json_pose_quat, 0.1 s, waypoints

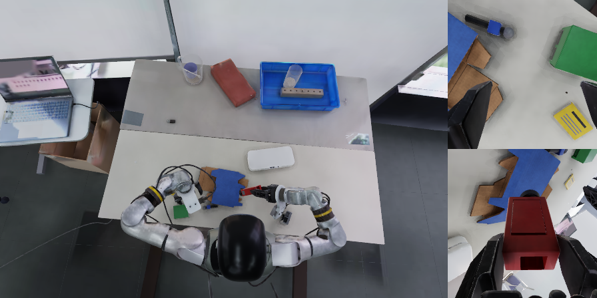R 209 -81 120, 20 75 -63, -35 66 67, 40. L 170 173 93, -21 -11 -97, -48 88 1, 73. Camera 43 50 1084, 32 0 -95, 3 -100 1
{"right": {"position": [0.209, -0.081, 0.120], "rotation": [0.168, -0.123, 0.894, 0.396], "gripper": 0.040}, "left": {"position": [0.170, 0.173, 0.093], "rotation": [0.117, 0.244, -0.962, 0.025], "gripper": 0.073}}

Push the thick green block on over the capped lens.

{"right": {"position": [0.223, -0.067, 0.124], "rotation": [0.184, -0.054, 0.847, 0.495], "gripper": 0.000}, "left": {"position": [0.147, 0.207, 0.081], "rotation": [0.130, 0.119, -0.984, 0.011]}}
